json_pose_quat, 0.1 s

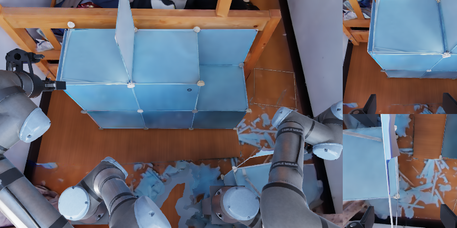R 263 -610 777, -1 -1 -100, 99 10 -1, 88. L 371 366 1061, 47 0 -88, 2 -100 1, 87. Camera -34 -52 1794, 38 0 -93, 0 -100 0
{"right": {"position": [0.263, -0.610, 0.777], "rotation": [0.002, -0.671, -0.742, 0.006], "gripper": 0.088}, "left": {"position": [0.371, 0.366, 1.061], "rotation": [0.004, 0.971, 0.012, 0.241], "gripper": 0.087}}

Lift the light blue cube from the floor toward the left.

{"right": {"position": [0.226, -0.631, 0.764], "rotation": [0.000, -0.658, -0.753, 0.000]}}
